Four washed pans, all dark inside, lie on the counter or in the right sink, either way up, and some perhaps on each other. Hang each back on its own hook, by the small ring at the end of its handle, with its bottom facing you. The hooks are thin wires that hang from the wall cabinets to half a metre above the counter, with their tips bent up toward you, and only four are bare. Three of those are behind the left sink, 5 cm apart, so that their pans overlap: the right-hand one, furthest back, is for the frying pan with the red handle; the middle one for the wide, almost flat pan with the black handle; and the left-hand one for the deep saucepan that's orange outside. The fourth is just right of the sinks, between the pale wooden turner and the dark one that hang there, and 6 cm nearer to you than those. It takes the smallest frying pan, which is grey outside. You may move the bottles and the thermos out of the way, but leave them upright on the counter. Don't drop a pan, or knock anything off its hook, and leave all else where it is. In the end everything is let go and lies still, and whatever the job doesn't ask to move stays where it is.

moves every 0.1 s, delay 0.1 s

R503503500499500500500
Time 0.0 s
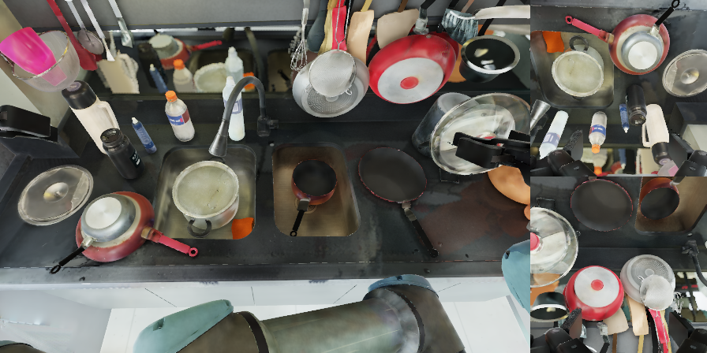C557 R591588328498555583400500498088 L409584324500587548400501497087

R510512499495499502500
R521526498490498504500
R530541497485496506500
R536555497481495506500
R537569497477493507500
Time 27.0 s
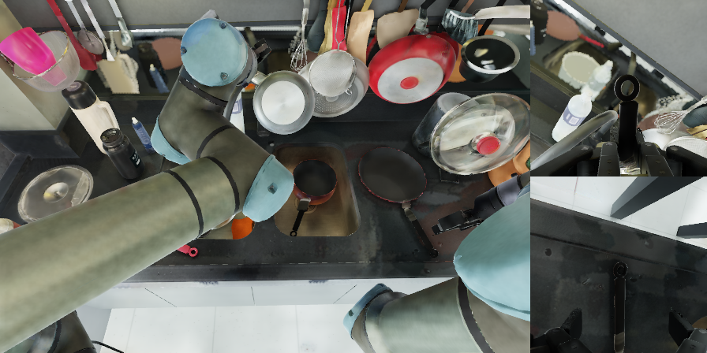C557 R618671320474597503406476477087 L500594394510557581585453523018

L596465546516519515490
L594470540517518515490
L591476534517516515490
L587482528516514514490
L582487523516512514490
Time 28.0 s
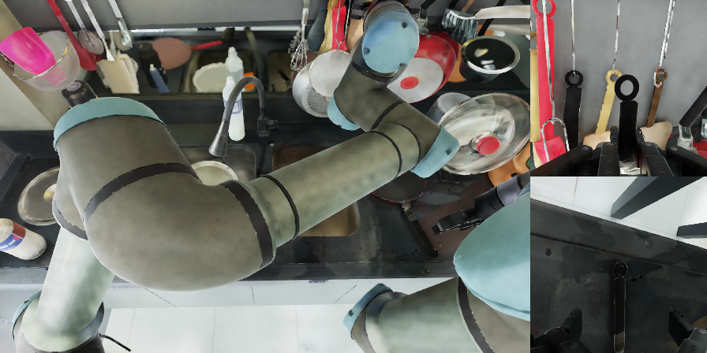C557 R618671320474597503406476477087 L571578418529524593596496471018

L533502501508504507490
L524502500506503505490
L514502500503502503490
L507501500
hold
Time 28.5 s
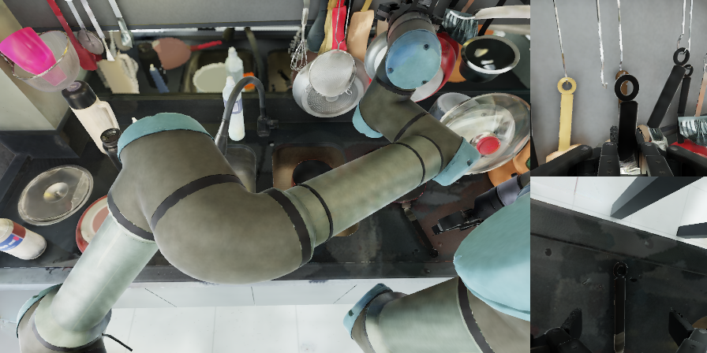C557 R618671320474597503406476477087 L584579418532517593594507466018

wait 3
L497500504500499499490
L494500508
L492499511501498498490
L493499510
L496500509
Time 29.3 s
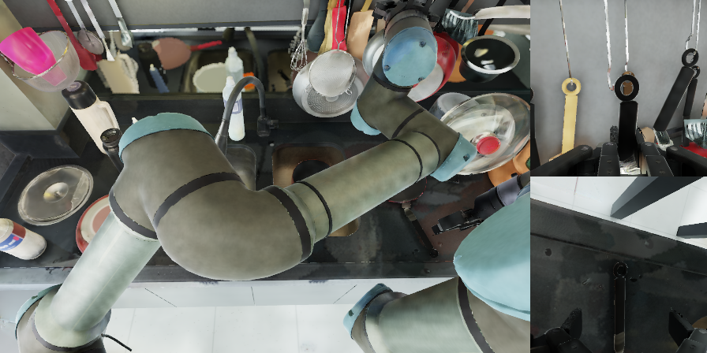C557 R618671320474597503406476477087 L582578421531516594594506467018

L498501509
L500501508
L499501508
L499501507
L499501507
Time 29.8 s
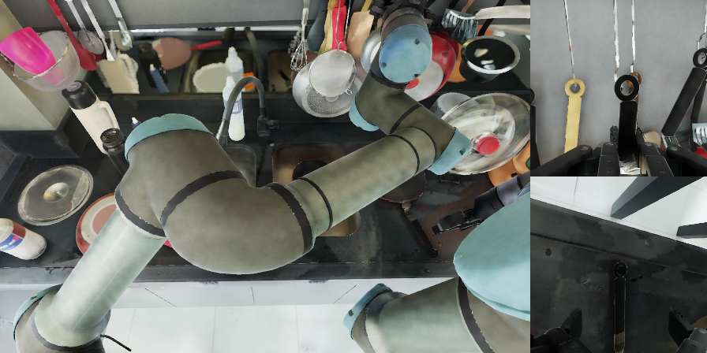C557 R618671320474597503406476477087 L582579424531516594594506468018

L500502505
L499502505
L499502505
L499500504
L500501504
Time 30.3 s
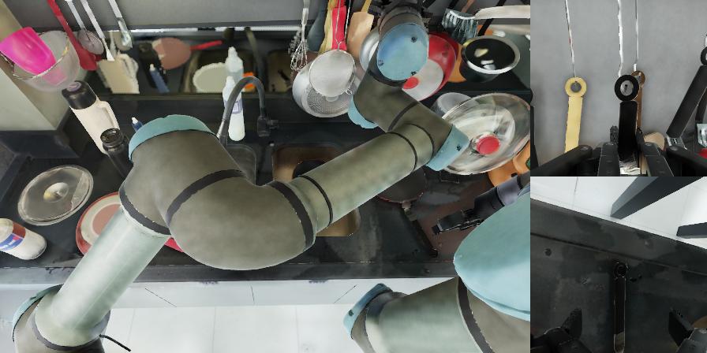C557 R618671320474597503406476477087 L582579427531516594594506468018

L500501503
L499501504
L499500503
L499501503
L500502502
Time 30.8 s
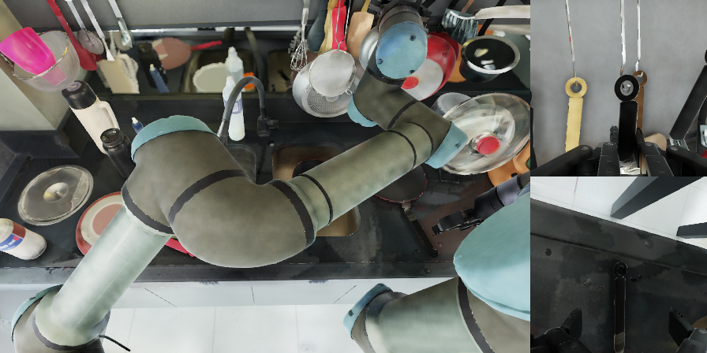C557 R618671320474597503406476477087 L582580428531516594594506468018

L499502503
L499501502
L499501502
L500502500
L500503500
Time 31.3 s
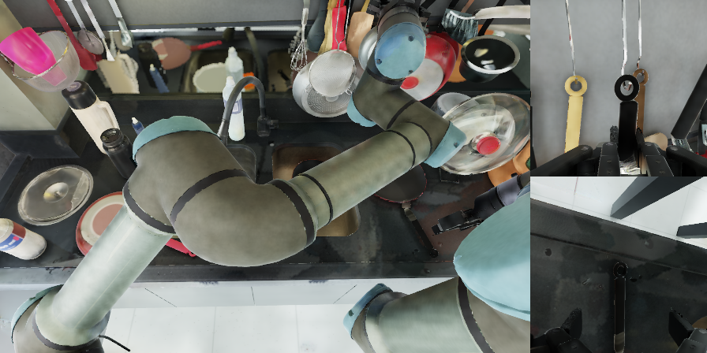C557 R618671320474597503406476477087 L582580429531516594594506468018

L499503500
L500503500
L500502500
hold
hold
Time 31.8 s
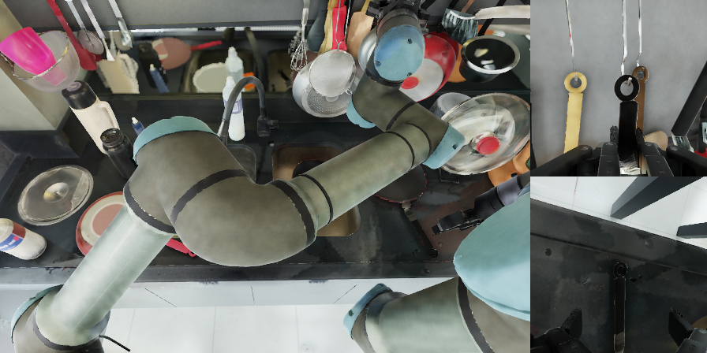C557 R618671320474597503406476477087 L582581429531516594594506468018

hold
L500501500500500500521
L500501500500500500521
L500501500500500500521
L500501500500500500510
hold
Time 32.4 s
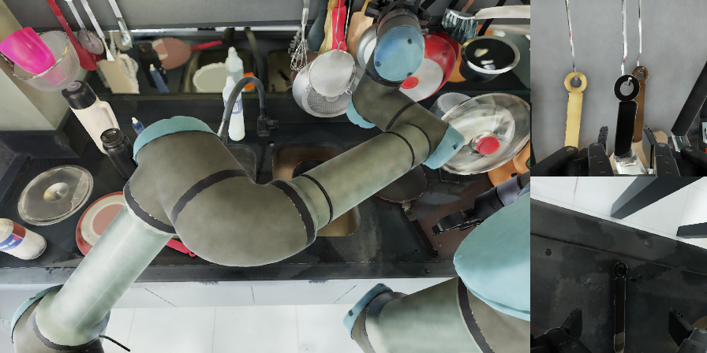C557 R618671320474597503406476477087 L582581429531516594594506468038

hold
hold
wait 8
L499500498499501502500
L498502494498503508500
L494504486497506516500
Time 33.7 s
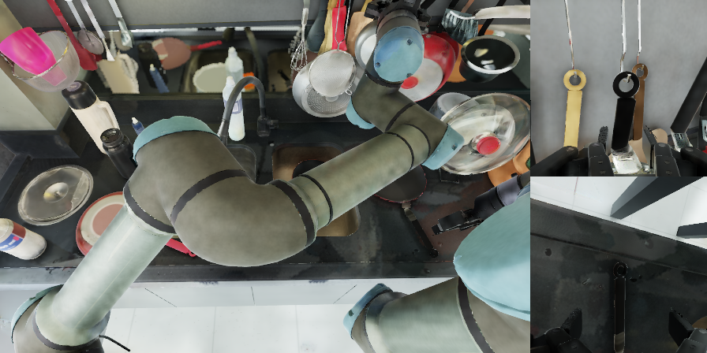C557 R618671320474597503406476477087 L582582428532517593594507467038

L489505478497509524500
L482511469495513530500
L474517459494516534500
L465525449493519537500
L455532441492522538500
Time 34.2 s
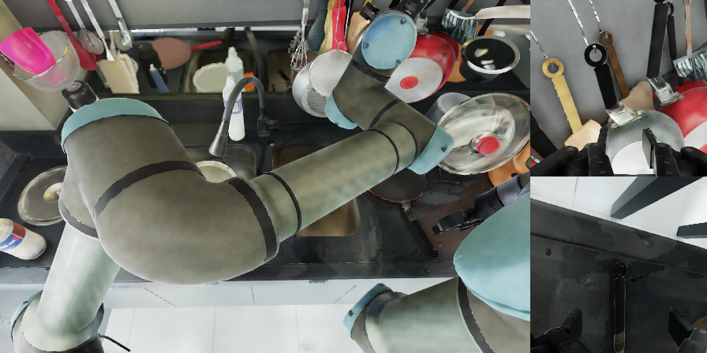C557 R618671320474597503406476477087 L574590415536539585575542449038

L447538434491524538500
L439542428490525535500
L434545426490525533500
L433545426490524529500
L437543432490522525500
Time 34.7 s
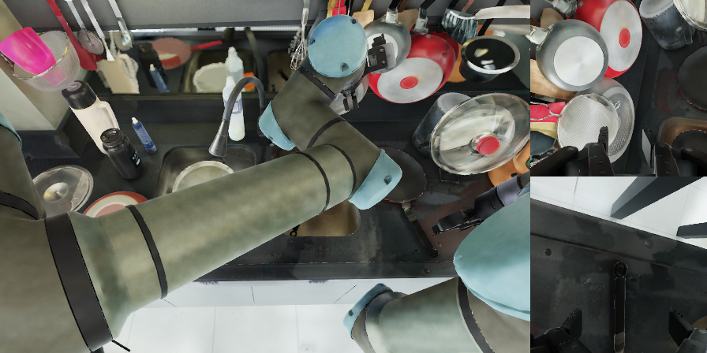C557 R618671320474597503406476477087 L548610383532572562517560422038

L445537440491519519500
L457528454493515514500
L472516471496509508500
L488506488498504503500
L497500497
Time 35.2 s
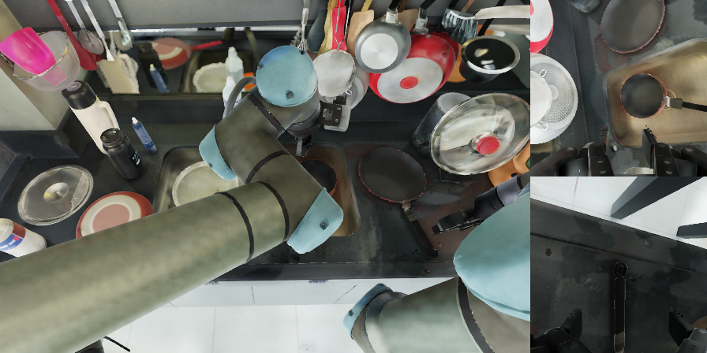C557 R618671320474597503406476477087 L528624361525585546483550415038

hold
hold
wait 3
L488506500499500502500
L455524498497501507500
L410549492492503513500
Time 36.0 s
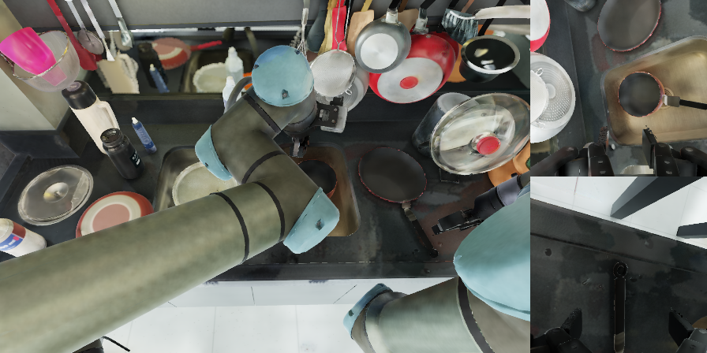C557 R618671320474597503406476477087 L524626361524586544481549415038

L371569479488505517500
L410548482491504511500
L401553468489504511500
L385563448484505512500
L400554454486504510500
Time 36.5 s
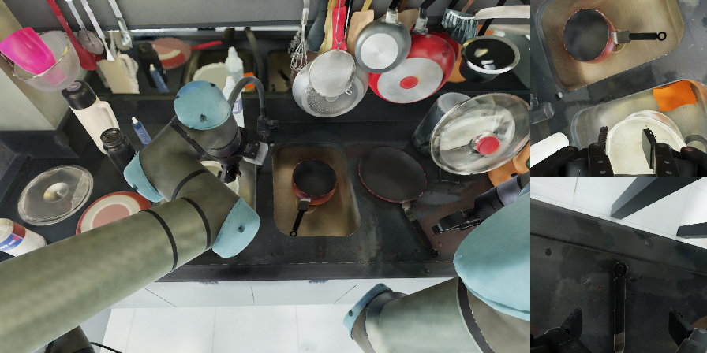C557 R618671320474597503406476477087 L478651351508596529467530410038

L414547446486504507500
L417548435485504506500
L406554420483504506500
L445533446489502502500
L477514475495501500500
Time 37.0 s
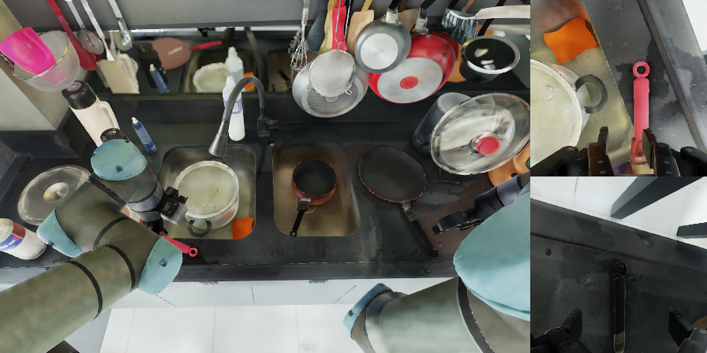C557 R618671320474597503406476477087 L435674322498600504459503409038

L495504494
hold
hold
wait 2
L500506501500499500506
L500511503500498500506
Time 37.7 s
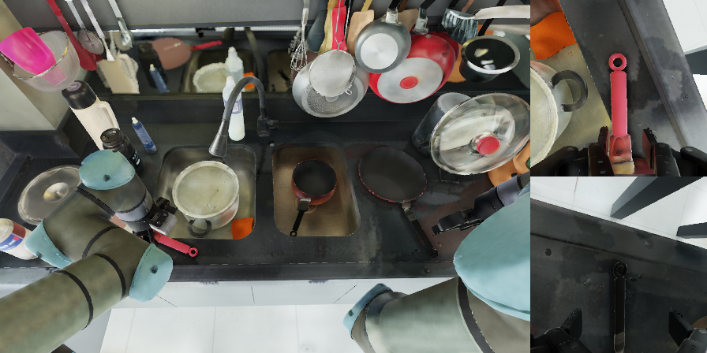C557 R618671320474597503406476477087 L432677318498600502459501409038

L500515503500497501506
L499514503
L499512503500498500500
L500509502
L500508501
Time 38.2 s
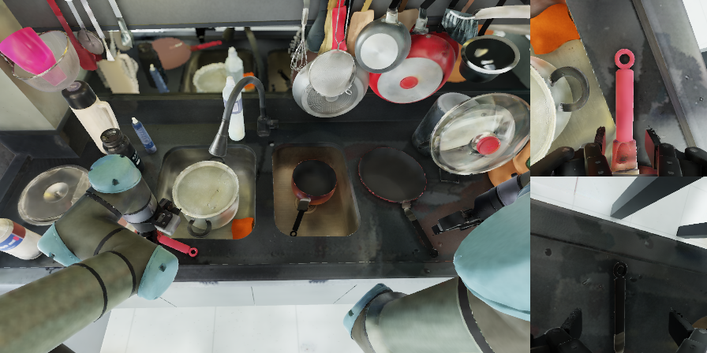C557 R618671320474597503406476477087 L432682320498600502462501408044

L499508500
L499509500
L499508499
L500508499
L500507499
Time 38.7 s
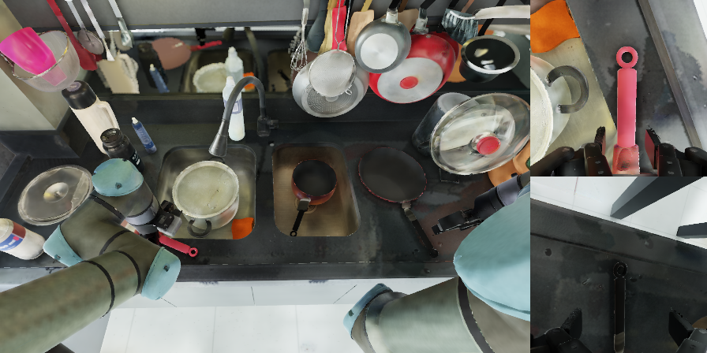C557 R618671320474597503406476477087 L432686320498600502462501407044

L500506500
L499505500
L499505500
L499505499
L500504499
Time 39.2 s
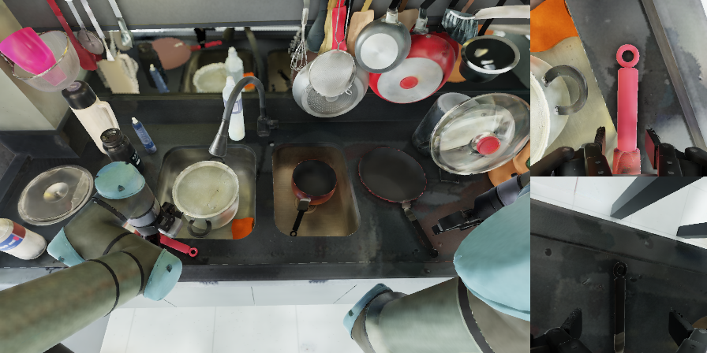C557 R618671320474597503406476477087 L432688320498600502462501407044

L500504499
L500504500
L499504499
L499503499
L499503499
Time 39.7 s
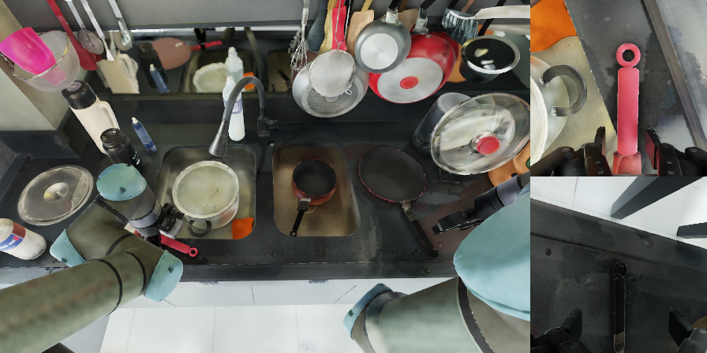C557 R618671320474597503406476477087 L432690320498600502462501407044

L500503500
L500503500
L499502500
L499503499
L499503499
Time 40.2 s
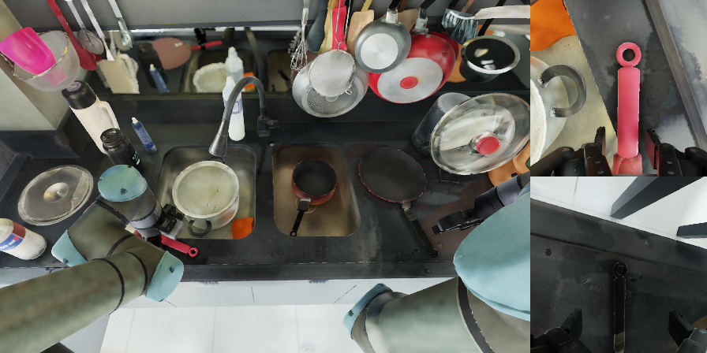C557 R618671320474597503406476477087 L432691320498600502462501407044

L500503499
hold
L500502499
hold
hold
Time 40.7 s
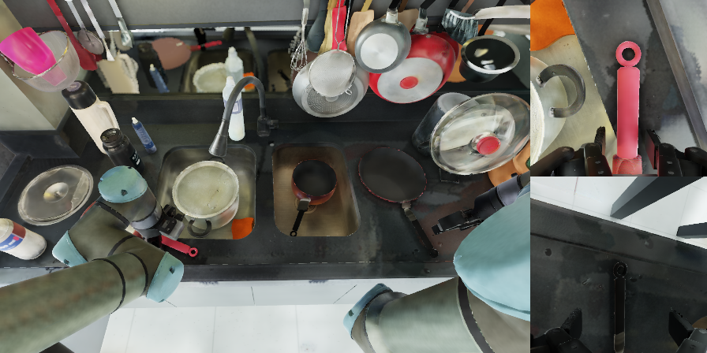C557 R618671320474597503406476477087 L432692320498600502462501407044

L500500500500500500460
L500500500500500500460
L500500500500500500460
L500500500500500500475
L500500500500500500478
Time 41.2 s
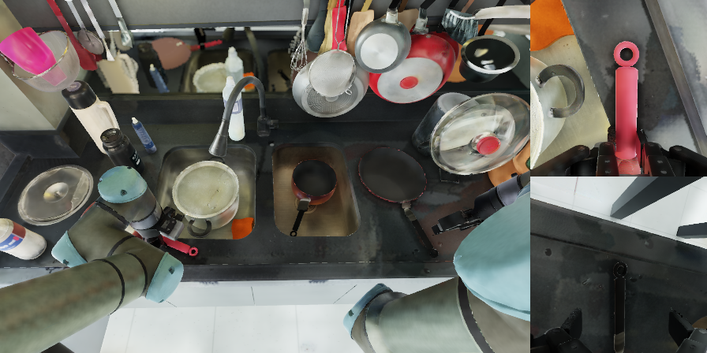C557 R618671320474597503406476477087 L432691320498600502462501407022

L500500500500500500478
L500499499500500500478
hold
L500494501499500498490
L501488502498499495490
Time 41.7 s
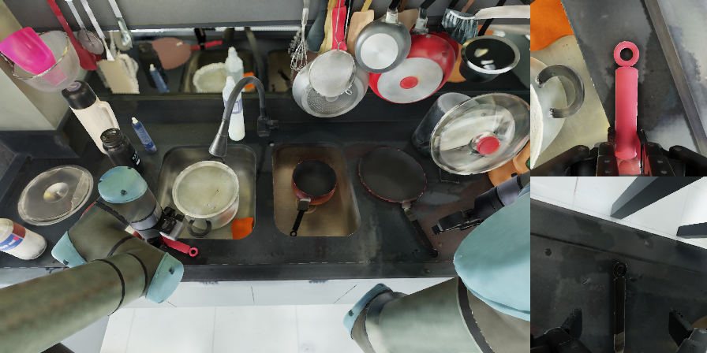C557 R618671320474597503406476477087 L432691320498600501462500407022

L501483502498499494490
L501487501499499495490
L501488503499499496490
L502487505499499495490
L503484505498498494490
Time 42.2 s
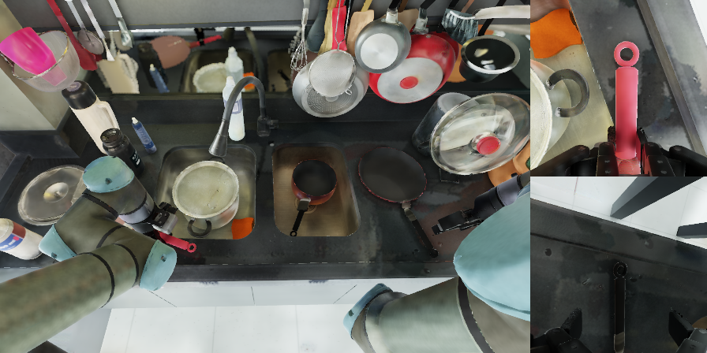C557 R618671320474597503406476477087 L432686321506600499463501407022

L503483505498498494490
L503483505498498494490
L502484506499498494490
L501490504499499496490
L501490505499498496490
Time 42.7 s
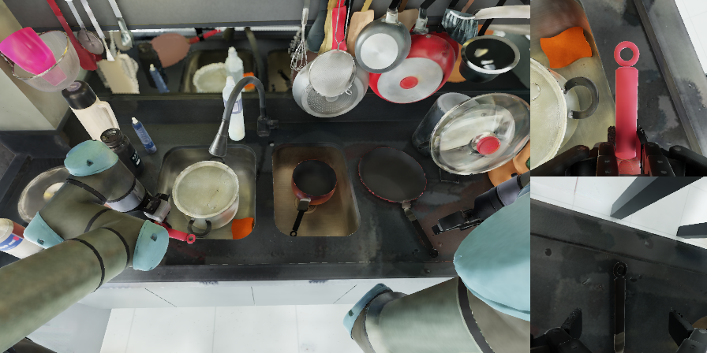C557 R618671320474597503406476477087 L434678323516599496467501406022

L502488506499497496490
L503485508499496494490
L503485508499497494490
L502485508498497494490
L502485508498497494490
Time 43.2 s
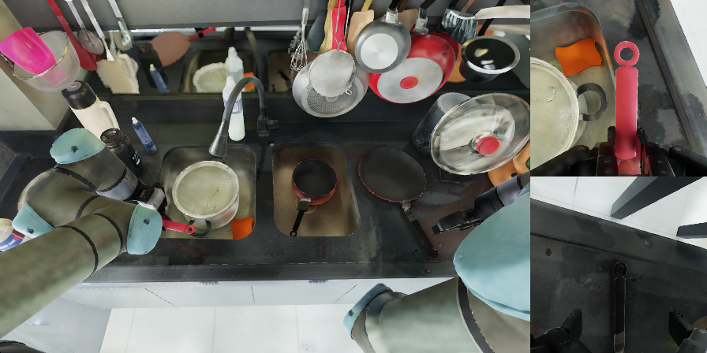C557 R618671320474597503406476477087 L435673325523597495470502404022

L502488506499497496490
L502489507499497496490
L501488508499496495490
L501486511499495494490
L502486509499495494490
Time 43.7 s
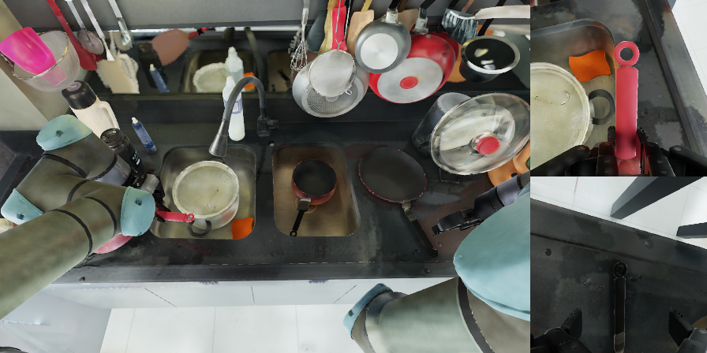C557 R618671320474597503406476477087 L435667329531595494476502403022

L502486510499495494490
L501486510499496494490
L501491507500497496490
L501492507500497497490
L500490508500496496490
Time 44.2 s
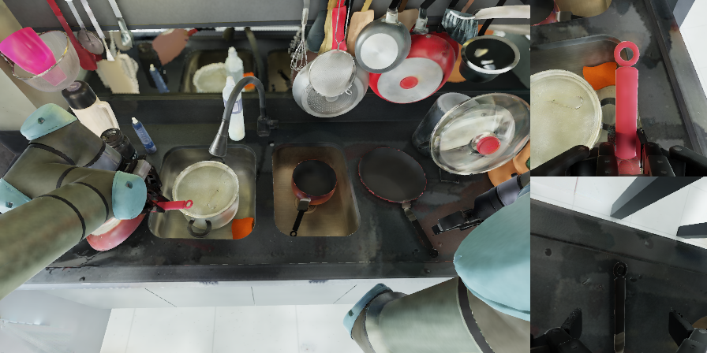C557 R618671320474597503406476477087 L436662333539592495482502402022

L500487511499494494490
L500487511499494494490
L500487511499494494490
L500489509500496495490
L499489510500495495490
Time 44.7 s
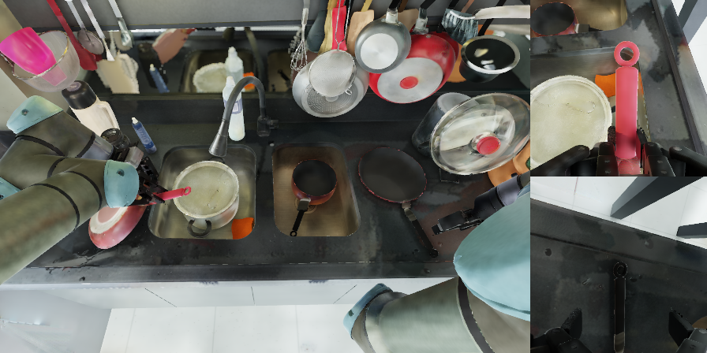C557 R618671320474597503406476477087 L436657337547588498491503400022

L499489510500494495490
L498487512500493494490
L498487512500493494490
L498487513500493494490
L498488512500493494490
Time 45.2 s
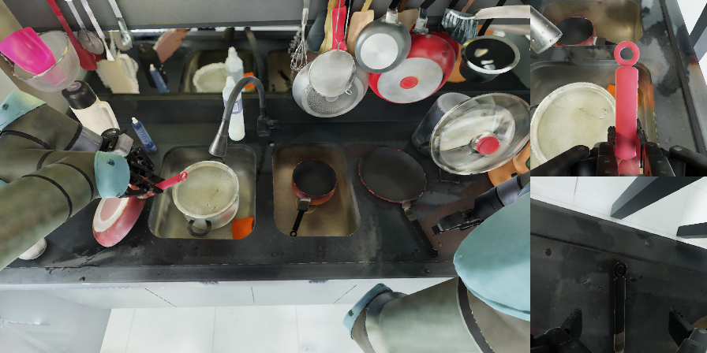C557 R618671320474597503406476477087 L436651342554584503500503400022

L497488512501493494490
L496487512501492494490
L496487512501492494490
L497490509501494495490
L496490509501493495490
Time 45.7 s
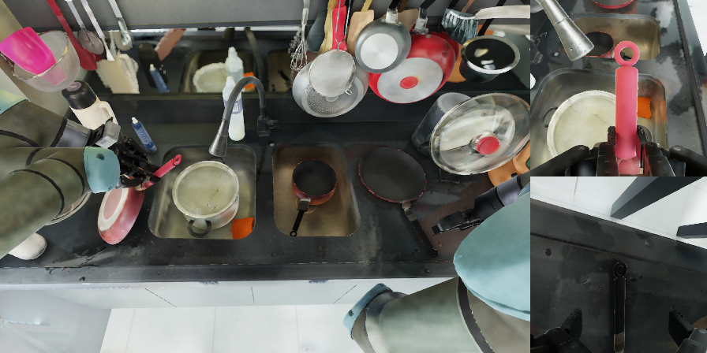C557 R618671320474597503406476477087 L434646347562578511513503401022

L495489510501492495490
L493488511501490494490
L494489510502491494490
L493489509502491493490
L492489508502490493490
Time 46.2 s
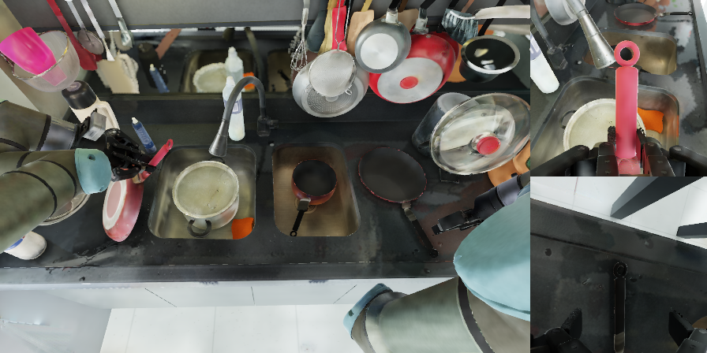C557 R618671320474597503406476477087 L432640352567571522527504404022

L491488508502489493490
L493491506502491495490
L493490506502491495490
L491490505503490494490
L489489506503488493490
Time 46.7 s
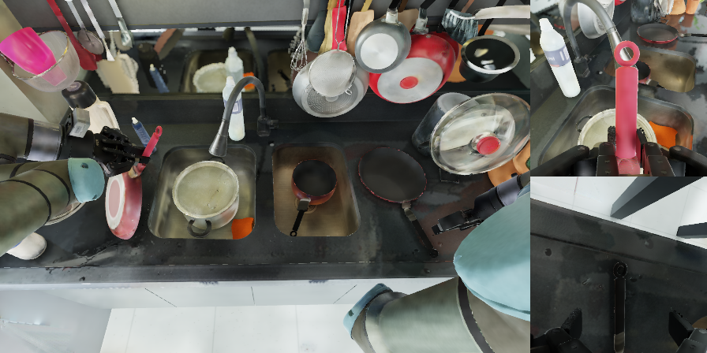C557 R618671320474597503406476477087 L429636355568565533541504409022

L488489504504487493490
L488489503504486493490
L489490501504487494490
L489490499504487494490
L488490498505486494490
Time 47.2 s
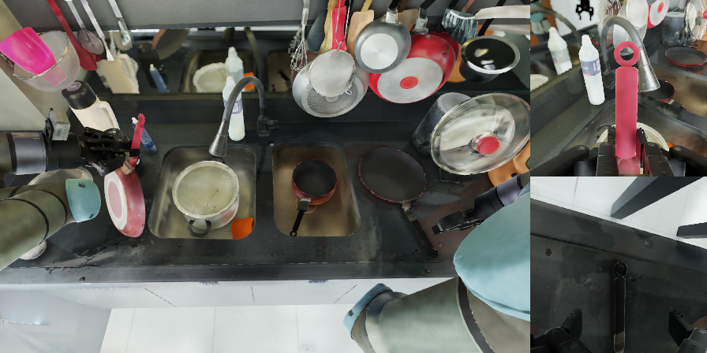C557 R618671320474597503406476477087 L424631356566555551559504419022

L490492497504487495490
L490492496505487495490
L490492494505486495490
L491492494505487495490
L493493492504488496490
